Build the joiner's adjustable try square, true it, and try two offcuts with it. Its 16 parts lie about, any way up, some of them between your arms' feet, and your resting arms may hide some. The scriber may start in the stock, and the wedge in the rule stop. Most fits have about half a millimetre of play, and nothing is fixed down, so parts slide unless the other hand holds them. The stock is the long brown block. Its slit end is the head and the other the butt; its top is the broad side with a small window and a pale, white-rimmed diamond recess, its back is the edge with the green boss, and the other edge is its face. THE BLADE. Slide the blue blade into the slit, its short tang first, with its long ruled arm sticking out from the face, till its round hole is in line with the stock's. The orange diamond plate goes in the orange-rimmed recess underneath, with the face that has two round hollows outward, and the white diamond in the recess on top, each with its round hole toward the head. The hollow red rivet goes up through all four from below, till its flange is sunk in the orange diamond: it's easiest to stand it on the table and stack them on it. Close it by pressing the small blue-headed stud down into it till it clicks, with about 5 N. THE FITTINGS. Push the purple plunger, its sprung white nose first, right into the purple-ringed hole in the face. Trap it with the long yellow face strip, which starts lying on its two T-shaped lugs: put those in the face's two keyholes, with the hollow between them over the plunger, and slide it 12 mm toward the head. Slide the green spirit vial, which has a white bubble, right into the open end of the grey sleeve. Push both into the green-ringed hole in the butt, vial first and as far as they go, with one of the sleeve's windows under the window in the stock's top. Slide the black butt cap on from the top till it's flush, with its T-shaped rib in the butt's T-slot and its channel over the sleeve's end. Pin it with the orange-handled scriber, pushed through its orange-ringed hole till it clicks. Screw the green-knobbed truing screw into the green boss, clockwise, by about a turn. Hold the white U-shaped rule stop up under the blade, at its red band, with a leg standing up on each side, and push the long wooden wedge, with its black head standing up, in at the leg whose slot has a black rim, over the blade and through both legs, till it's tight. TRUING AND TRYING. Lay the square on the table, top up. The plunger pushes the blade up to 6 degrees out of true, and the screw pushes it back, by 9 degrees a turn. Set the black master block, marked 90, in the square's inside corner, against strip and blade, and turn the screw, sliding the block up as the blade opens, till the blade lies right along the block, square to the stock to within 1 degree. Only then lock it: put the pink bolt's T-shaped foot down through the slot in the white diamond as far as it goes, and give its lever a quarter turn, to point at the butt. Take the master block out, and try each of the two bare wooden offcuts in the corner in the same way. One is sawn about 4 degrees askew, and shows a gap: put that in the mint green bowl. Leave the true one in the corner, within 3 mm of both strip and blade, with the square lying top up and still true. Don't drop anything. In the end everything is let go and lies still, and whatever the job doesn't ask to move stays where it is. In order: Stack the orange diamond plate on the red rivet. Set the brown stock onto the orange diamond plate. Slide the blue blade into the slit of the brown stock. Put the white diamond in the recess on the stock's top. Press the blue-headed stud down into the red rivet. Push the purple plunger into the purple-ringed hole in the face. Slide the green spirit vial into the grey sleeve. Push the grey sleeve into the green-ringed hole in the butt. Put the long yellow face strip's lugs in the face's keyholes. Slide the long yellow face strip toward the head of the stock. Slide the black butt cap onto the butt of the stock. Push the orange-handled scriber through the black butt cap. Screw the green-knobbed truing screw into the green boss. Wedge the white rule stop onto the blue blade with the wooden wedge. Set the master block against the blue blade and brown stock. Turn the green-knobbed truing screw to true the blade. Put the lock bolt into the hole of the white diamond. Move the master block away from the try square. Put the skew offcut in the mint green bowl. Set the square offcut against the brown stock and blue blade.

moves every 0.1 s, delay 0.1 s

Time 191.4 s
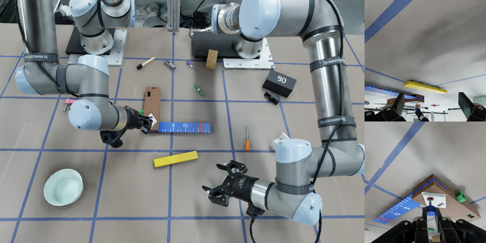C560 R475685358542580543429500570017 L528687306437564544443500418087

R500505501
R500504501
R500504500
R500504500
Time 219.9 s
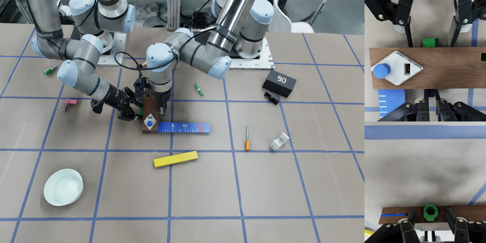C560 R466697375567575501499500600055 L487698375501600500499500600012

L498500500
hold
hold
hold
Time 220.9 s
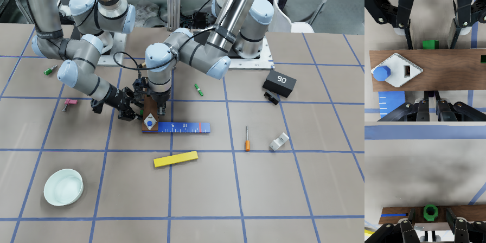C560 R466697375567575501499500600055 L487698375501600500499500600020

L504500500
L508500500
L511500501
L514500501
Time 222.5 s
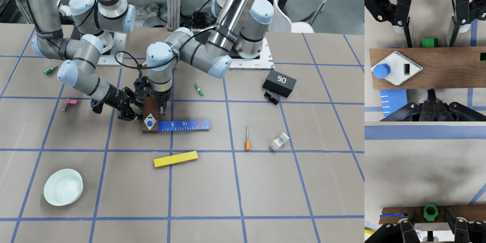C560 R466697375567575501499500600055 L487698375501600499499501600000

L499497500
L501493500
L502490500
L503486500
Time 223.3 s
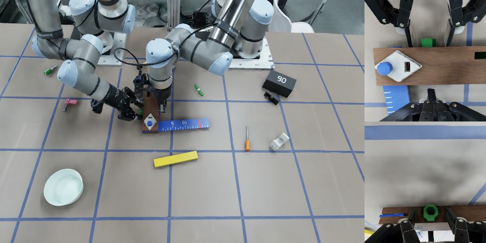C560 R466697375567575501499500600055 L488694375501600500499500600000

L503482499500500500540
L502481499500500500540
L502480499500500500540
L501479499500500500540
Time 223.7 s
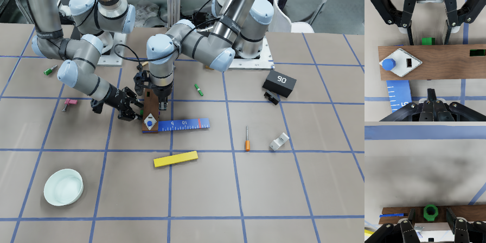C560 R466697375567575501499500600055 L489690375501600500499500600008

L501478499500500500540
L500478499500500500540
L500483499500500500540
L500488499500500500540
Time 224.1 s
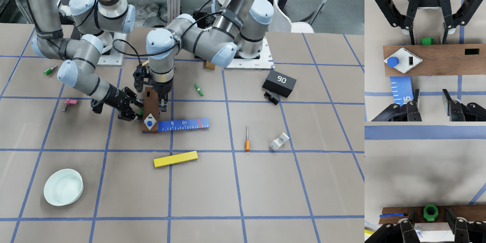C560 R466697375567575501499500600055 L489685375502600500499500600048

L500493499500500500532
L500496499500500500517
L500498499500500500508
L500499499500500500507
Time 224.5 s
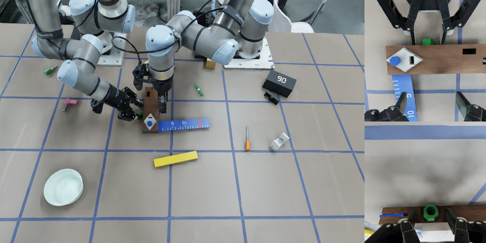C560 R466697375567575501499500600055 L489683375502600500499500600087

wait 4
L501501501
L505502502500503500500
L510503504500507500500
L517505508500512500500
L524505510500517501500
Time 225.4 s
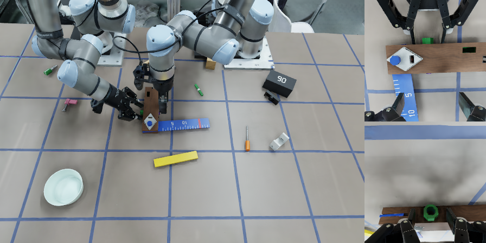C560 R466697375567575501499500600055 L490683375502600500502500600087

L530507514500522501500
L536508517500526500500
L540510520500529500500
L543511524500532500500
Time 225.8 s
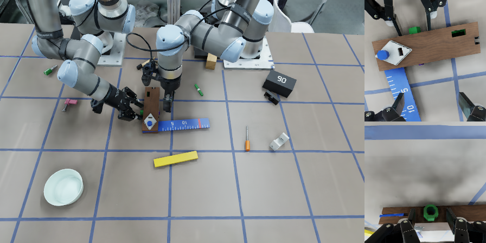C560 R466697375567575501499500600055 L498685378501600500521500598087

L546512526500535500500
L547513529500536500500
L547513531500538500500
L546514533500538500500
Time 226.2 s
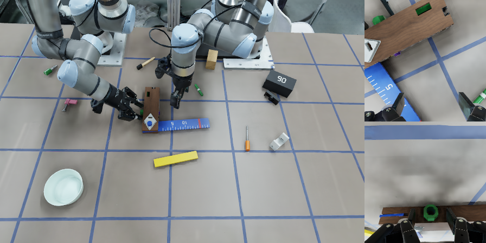C560 R466697375567575501499500600055 L509688384501600500549500587087

L545514535501537500500
L542514535501536500500
L539514535501534500500
L535513533500531500500
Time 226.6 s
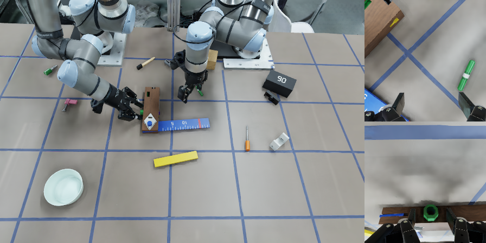C560 R466697375567575501499500600055 L519691392501600500573500568087

L531512530500528500500
L526510527500524500500
L521508522500520500500
L515506516500514500500
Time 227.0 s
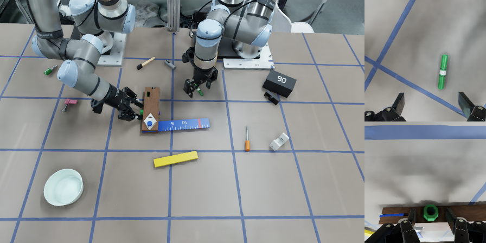C560 R466697375567575501499500600055 L526694398500600500585500552087

L510504511500509500500
L506503507500505500500
L503502504
L502501502
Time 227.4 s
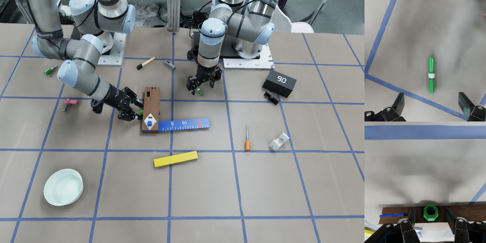C560 R466697375567575501499500600055 L529695402500600500590500543087

hold
hold
hold
L500502501500500500460
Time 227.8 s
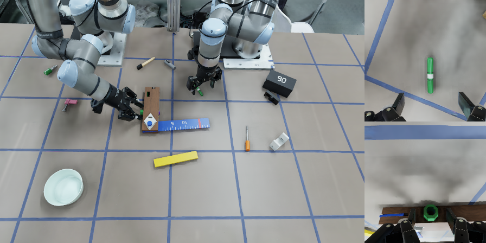C560 R466697375567575501499500600055 L529695402500600500590500543087

L500504500500500500460
L500505500500500500460
L500506500
L500506500501500500460
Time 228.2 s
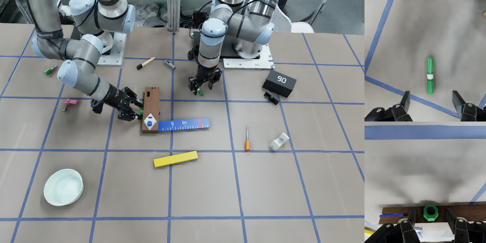C560 R466697375567575501499500600055 L529696402500600499590500543064

L500506500501500500475
L500506500501500500484
L500505500500500500484
L500505501
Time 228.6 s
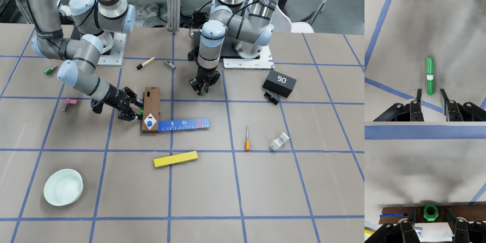C560 R466697375567575501499500600055 L529697402500600500590500543031

L500504501
L500504501
L499504500
L499505500
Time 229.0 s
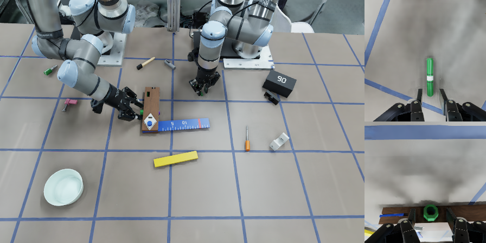C560 R466697375567575501499500600055 L529698402500600500590500543031

L499505500
L499505500
L500505500
L500504501
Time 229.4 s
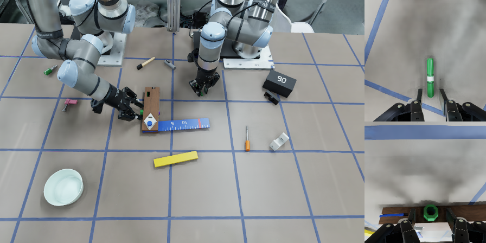C560 R466697375567575501499500600055 L529699402500600500590500543031

L500503501
L500503501
L499502500
L499502500
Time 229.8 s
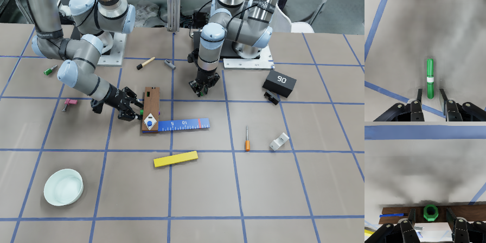C560 R466697375567575501499500600055 L529700402500600500590500543031

hold
hold
hold
hold
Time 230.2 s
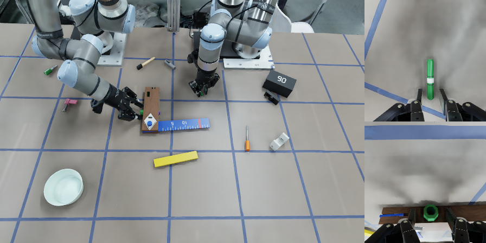C560 R466697375567575501499500600055 L529700402500600500590500543031

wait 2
L500500499500500500469
L501500500500500500469
L501500500500500500469
hold
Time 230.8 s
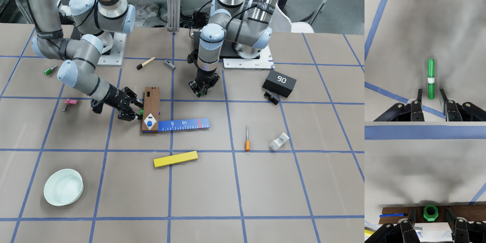C560 R466697375567575501499500600055 L529700402500600500590500543015

L501500500500500500485
L501500500500500500490
L500500501500500500490
L500500501500500500490
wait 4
L500488500
L500475500
L500463500
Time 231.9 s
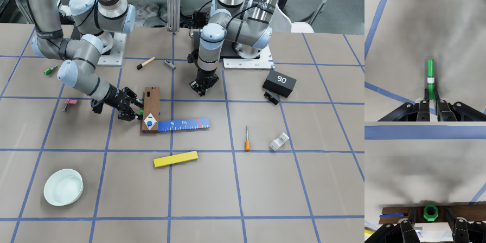C560 R466697375567575501499500600055 L529699402500600500590500543010

L499455499
L499463499
L500474499
L500485499
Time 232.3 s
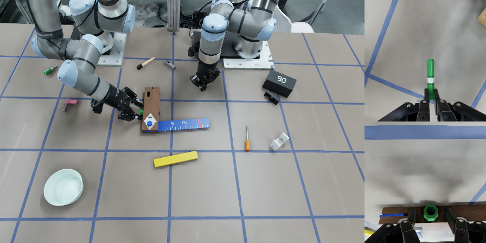C560 R466697375567575501499500600055 L529690402500600500590500543010

L500492499
L500496499
L500498499
hold
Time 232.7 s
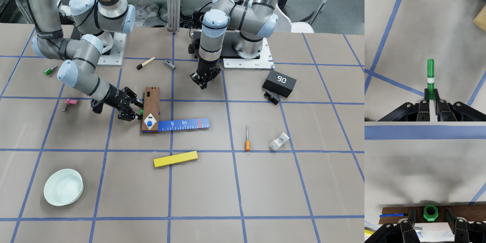C560 R466697375567575501499500600055 L529688402500600500590500543010

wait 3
L499499496500501500490
L498496485500505500490
L496491468500510500490
L495487448500517500490
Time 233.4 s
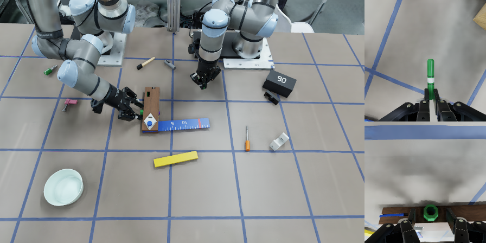C560 R466697375567575501499500600055 L529687400500600500591500542010

L494482429500523500490
L495479413499529500490
L497478402499533500490
L499478395499535500490
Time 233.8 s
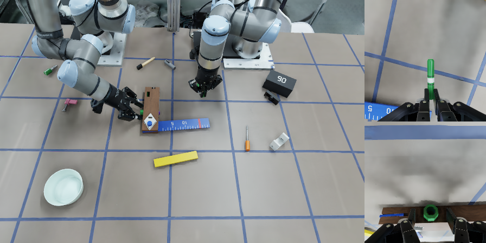C560 R466697375567575501499500600055 L527683385500600499597500525010

L502480394499536500490
L505482399499534500490
L507486408499531500490
L507489423499526500490
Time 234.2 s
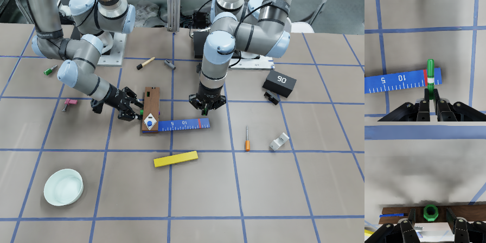C560 R466697375567575501499500600055 L527677357500600498600500492010

L506493443499520500490
L504496463500513500490
L503498479500508500490
L501500490500504500490
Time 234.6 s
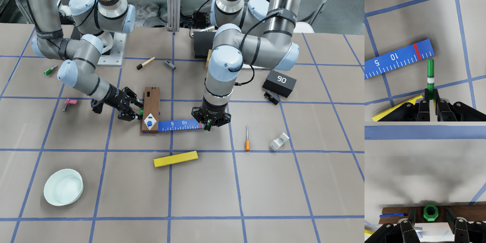C560 R466697375567575501499500600055 L528675344499600497597500477010

L501500495
L500501498
hold
hold
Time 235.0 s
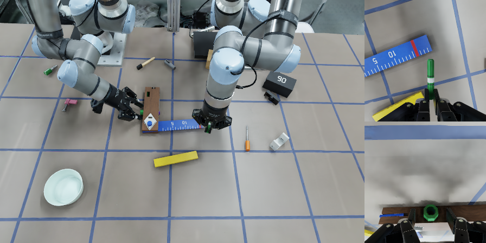C560 R466697375567575501499500600055 L529675343499600497597500475010

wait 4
R500494498
R499478496
R499456494
R499434494
R500419498
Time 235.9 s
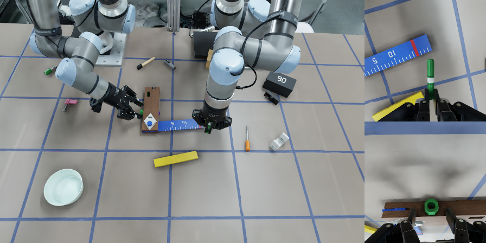C560 R466691374567575501499500600055 L529675342499600497597500475010

R501416502
R501428505
R501449506
R501469504
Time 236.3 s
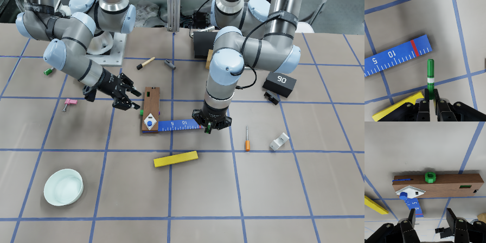C560 R466674374567575501499500600055 L529675342499600497597500475010

R501483503
R501492501
R500496500
R500497500
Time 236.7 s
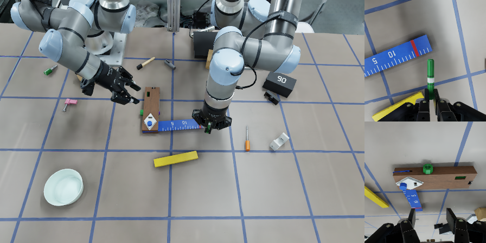C560 R466669375567575501499500600055 L529675343499600497597500475010

hold
hold
hold
hold
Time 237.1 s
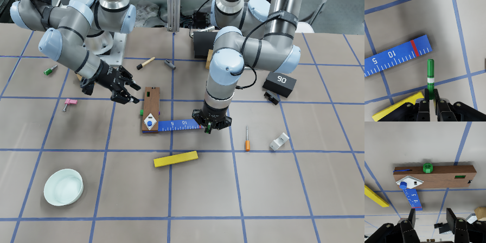C560 R466668375567575501499500600055 L529675343499600497597500475010

R502502502500498500500
R508505507499493502500
R516510515499484503500
R526517526499474506500
R535523538498462507500
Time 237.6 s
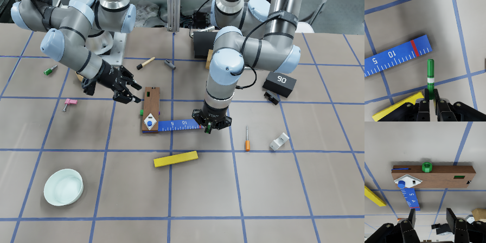C560 R469669377565576505491501600055 L529675343499600497597500475010

R543528550498451509500
R547531562498440509500
R549533572498431508500
R547534580499424507500
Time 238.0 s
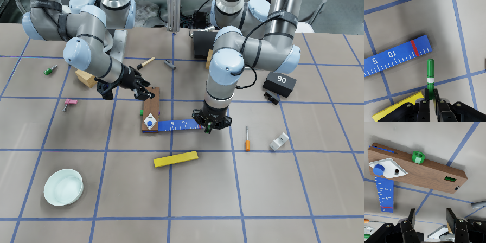C560 R480676389552580529451500587055 L529675343499600497597500475010

R543533586501418506500
R538532589503415504500
R532529589505413503500
R526526587508414502500
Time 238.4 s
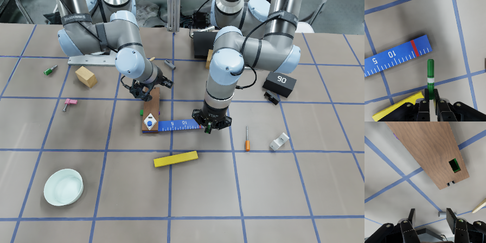C560 R490683409518582554407497536055 L529675343499600497597500475010

R521522581510417501500
R516519574512422501500
R512516565513429502500
R509513555513439502500
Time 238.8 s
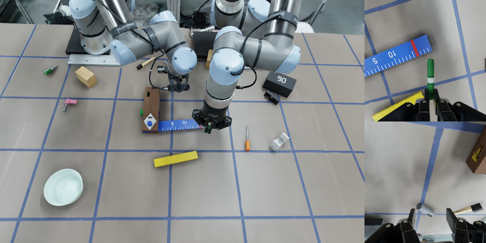C560 R496688429477577559405496469055 L529675343499600497597500475010

R506510544512450502500
R504507532509464502500
R502505520506477502500
R501503512504487501500
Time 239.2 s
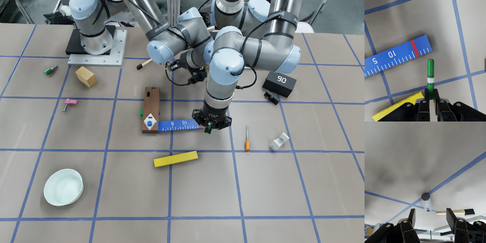C560 R498690439454572552424499434055 L529675343499600497597500475010

R500502506502493501500
R500502503501497500500
R499502502
R499502501
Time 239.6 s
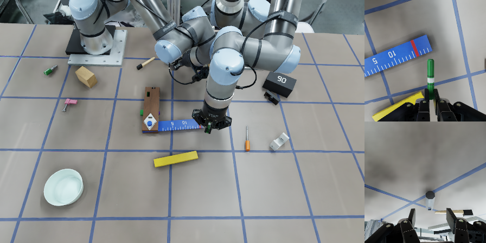C560 R498690440451571551428500430055 L529675343499600497597500475010

hold
hold
hold
hold
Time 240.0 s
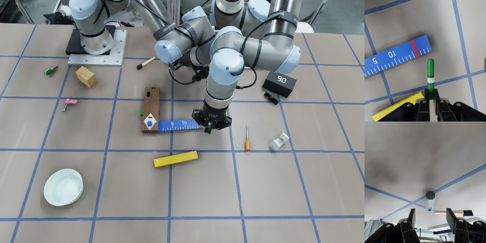C560 R498691440451571551428500430055 L529675343499600497597500475010

hold
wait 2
R501503499500500500482
R501506499500500500482
R501506499500500500482
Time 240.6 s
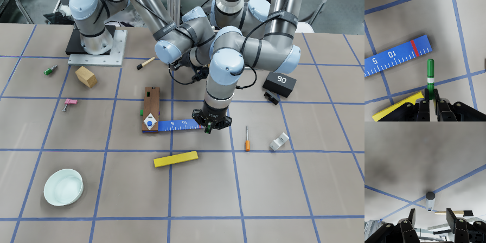C560 R498691440451571551428500430055 L529675343499600497597500475010

R500507499
R500508499
R500508499
R500508500
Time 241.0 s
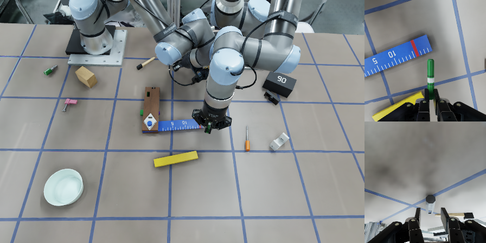C560 R498693440451571551428500430037 L529675343499600497597500475010

R499508500
R499508500
R499507500
R499506500
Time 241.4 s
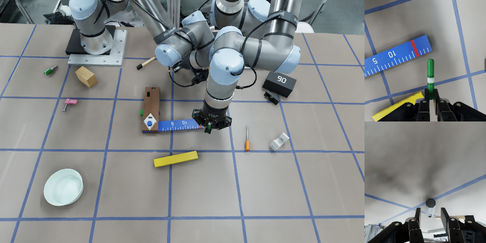C560 R498695440451571551428500430037 L529675343499600497597500475010

R499505501
R498505501
R498505502
R498504502
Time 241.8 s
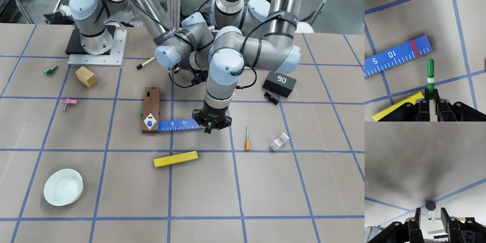C560 R497696440451571551428500430037 L529675343499600497597500475010

R498503501
R498503501
R498503501
R498503502
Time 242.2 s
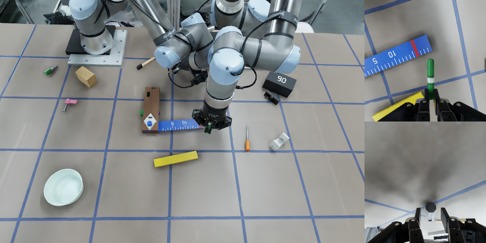C560 R497697441451571551428500430037 L529675343499600497597500475010

R498503502
R498503502
R498503502
R498503502
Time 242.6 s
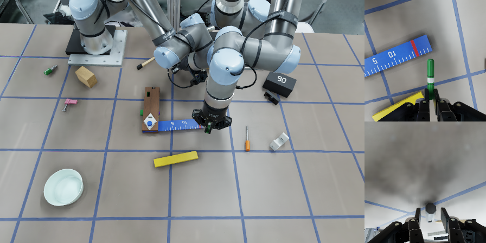C560 R496698441451571551428500430037 L529675343499600497597500475010

R499502501
R499502501
hold
R499501501
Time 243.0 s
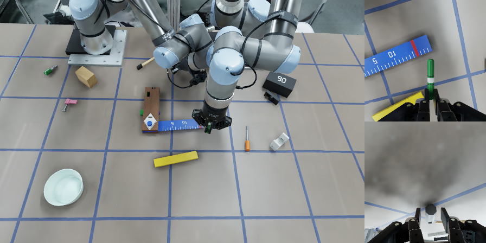C560 R496699441451571551428500430037 L529675343499600497597500475010

hold
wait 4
R501500500500500500462
R501500500500500500462
R501500500500500500462
